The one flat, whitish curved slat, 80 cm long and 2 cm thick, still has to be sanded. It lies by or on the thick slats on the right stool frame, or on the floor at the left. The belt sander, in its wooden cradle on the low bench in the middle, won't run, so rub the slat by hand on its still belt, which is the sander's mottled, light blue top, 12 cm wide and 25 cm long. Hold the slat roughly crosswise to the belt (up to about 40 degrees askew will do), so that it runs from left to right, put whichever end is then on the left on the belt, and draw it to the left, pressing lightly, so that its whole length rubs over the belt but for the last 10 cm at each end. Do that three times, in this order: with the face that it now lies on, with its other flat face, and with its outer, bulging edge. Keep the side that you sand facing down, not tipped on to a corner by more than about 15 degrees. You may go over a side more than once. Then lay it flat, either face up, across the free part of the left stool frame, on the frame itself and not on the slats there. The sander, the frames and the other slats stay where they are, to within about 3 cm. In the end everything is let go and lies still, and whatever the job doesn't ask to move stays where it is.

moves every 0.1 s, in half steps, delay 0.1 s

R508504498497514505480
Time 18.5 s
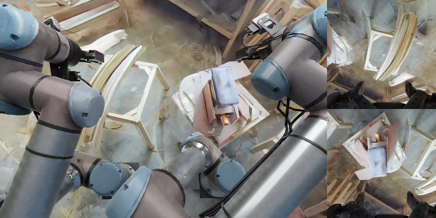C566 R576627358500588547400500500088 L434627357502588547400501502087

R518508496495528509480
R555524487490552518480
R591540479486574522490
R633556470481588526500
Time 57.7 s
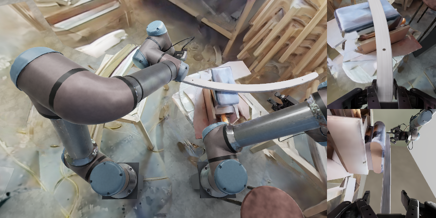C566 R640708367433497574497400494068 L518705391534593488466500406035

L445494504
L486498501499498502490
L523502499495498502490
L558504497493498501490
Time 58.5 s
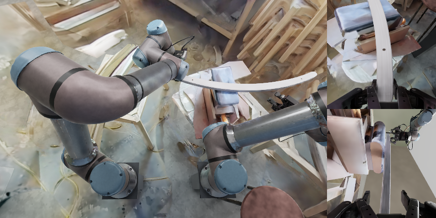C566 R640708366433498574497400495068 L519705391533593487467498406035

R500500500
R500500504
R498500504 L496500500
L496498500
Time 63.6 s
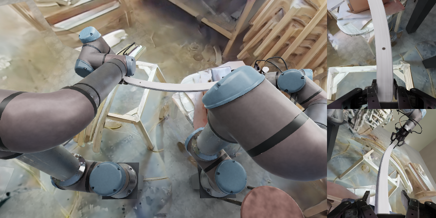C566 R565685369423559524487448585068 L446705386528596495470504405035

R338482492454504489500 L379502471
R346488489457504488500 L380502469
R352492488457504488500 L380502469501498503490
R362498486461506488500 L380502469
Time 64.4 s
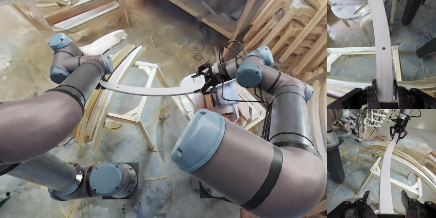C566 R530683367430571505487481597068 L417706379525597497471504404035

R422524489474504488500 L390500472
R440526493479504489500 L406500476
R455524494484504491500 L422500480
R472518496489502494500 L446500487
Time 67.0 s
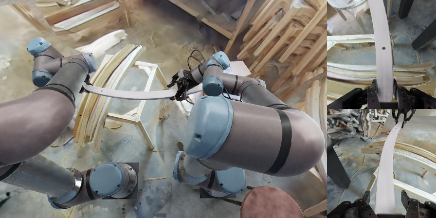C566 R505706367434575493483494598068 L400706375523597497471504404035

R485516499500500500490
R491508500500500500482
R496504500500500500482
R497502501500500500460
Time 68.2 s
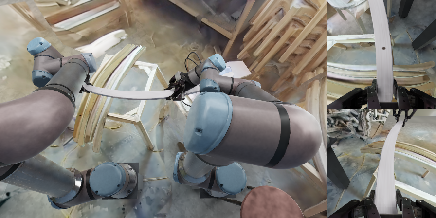C566 R503708367434575493483494598047 L400706375523597497471504404035

L492490502500500500529
L470468509502500501526
L448446515502500501511
R511474501506500501490 L450440516
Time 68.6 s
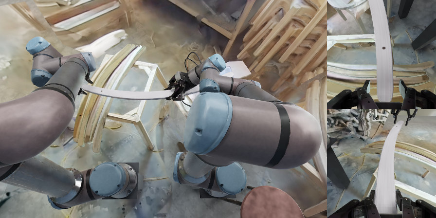C566 R503708367434575493483494598047 L399704376523597497471504404064

R519448503511498504490 L457440516502498501500
R561428510524498506490 L494442515500496500488
R599414515534496509490 L526444514500494500488
R643424521543496509490 L568448512500492500488
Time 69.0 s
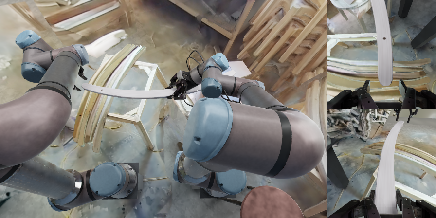C566 R507702367433574497482488598047 L395697377523597498472504404064

R676436523547496510490 L601450511498492499490
R697454523550498509490 L625456509498492499500
R710470523549498506490 L640462506498492499500
R718480523549498506490 L650466504498492499500
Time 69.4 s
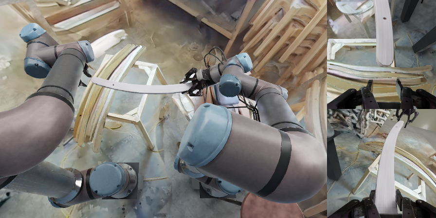C566 R528695370430570510482469593047 L407691379523597498475504403051

R720488522547498505490 L656468503498492499500
R725492522546500502490 L658468502499492497500
R726496520546500502490 L661468501499492497500
R727498518545500502490 L662468499499492497500
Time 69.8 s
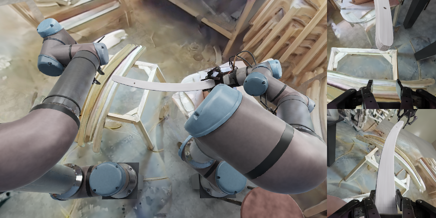C566 R554693373428566523482451585047 L426688379524597498479503402051

R728498517545500502490 L663468497499492497500
R726498516545500502490 L663466497499494497500
R727498514546502500490 L665466498499494497500
R728494512546502500490 L666462497499494497500
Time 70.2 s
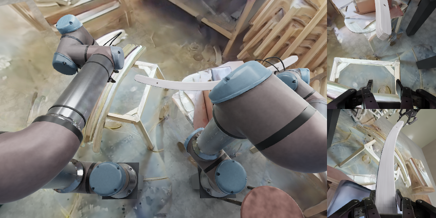C566 R581693375428560534482436575047 L445684379525597498482503402051

R727492509546502500490 L666460497501492498500
R728488508545502497490 L664458496501492498500
R727484505545504497490 L665456494501492498500
R728482503546504495490 L663454493502492496500
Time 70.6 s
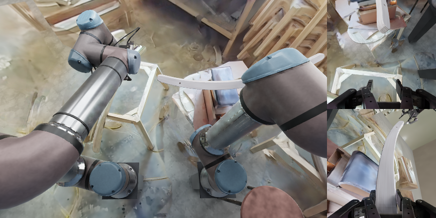C566 R608692377428553546482423561047 L465679379526597499485503401051

R726480502548504496490 L664450496502492496500
R727478501548506496490 L664448496502492496500
R728478499549506494490 L664446496502492496500
R727478496549506493490 L665446494502492496500
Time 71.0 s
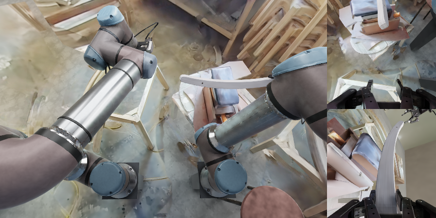C566 R635689377430544556482413545047 L484674378527596500488503401051

R727480496551508494490 L665446494502492496500
R727486493555508491490 L668450493503490495500
R727492493558510490490 L669456494503490495500
R713516493560512490490 L663470493503490495500
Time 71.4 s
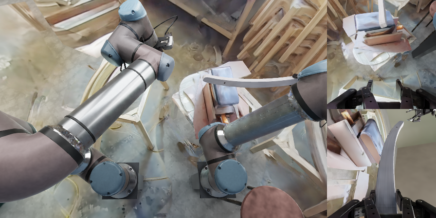C566 R663686377433533567480406526047 L504667377529596502492504400051

R698536491563514489490 L658482495503490495500
R650558493555514487490 L625502495503492495500
R607574492547512485490 L597518498500492496500
R565570494532508483490 L565522497500494496500
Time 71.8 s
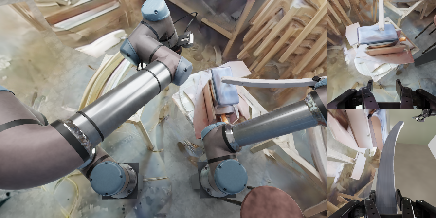C566 R684691376438518576476403503047 L521666377531595504496505400051

R536562497521506482490 L542522498
R513548498513504484490 L529520497
R498538499508502486490 L520518497
R470528500505500491490 L515514497
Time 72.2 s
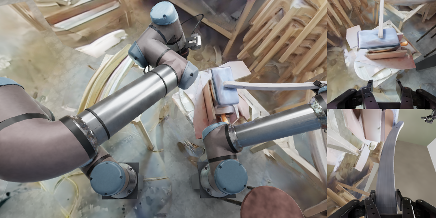C566 R688697376441516579469405496047 L526668376532595504498505400051

R447522501504500493490 L513512498500498500500
R419510502 L511512497
R400502505 L511512497
R385500506 L511512497
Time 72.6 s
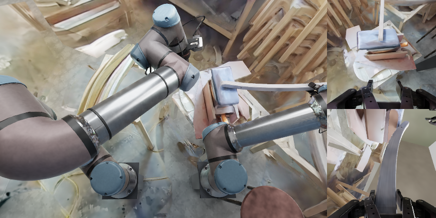C566 R682700376442516580467406494048 L528670376532595504498505400051

R381496506 L511512497
R378498507502498501490 L511512497502498501500
R378498507 L511512497
R380500508501498503490 L511512497
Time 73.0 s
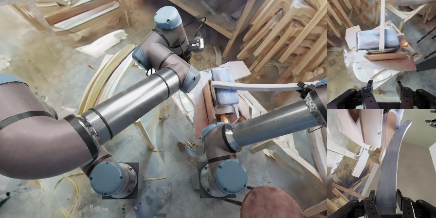C566 R668700377441515580467406494048 L529671375532595505499505400051

R383502507501498503490 L510512499
R387504507502498505490 L510510499500498500500
R392506505 L510510499
R397508505502498505490 L508510498
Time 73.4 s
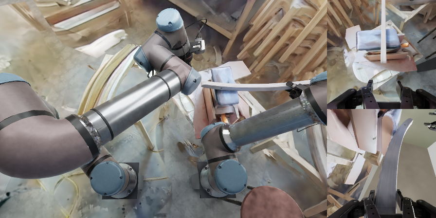C566 R654700378441514579469405493048 L530672375532595505499506400051

R401508506502498505490 L508510498
R409508505502498505490 L508510498
R413508505502498505490 L508510498
R435506503 L507508499
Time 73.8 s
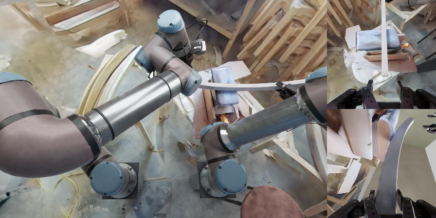C566 R643701378440512579471405493049 L531673375532595505500506400051

R455504503 L504506500
R474502502 L503504499
R486502501
R493500501
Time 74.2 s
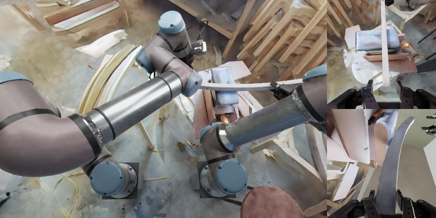C566 R638701379439511579472404492049 L531674375532595505500506400051

hold
hold
hold
hold
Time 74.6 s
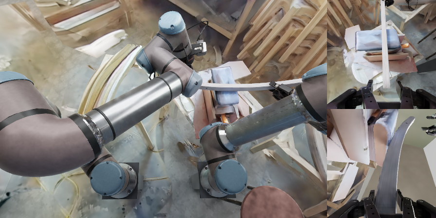C566 R637701379439511579472404492049 L531674375531595505500506400051

hold
L505524498495496502500
L510548494490494501500
L518574492487494502500
L524594490487494502500
L524592493492496502500
L525586495495498502500
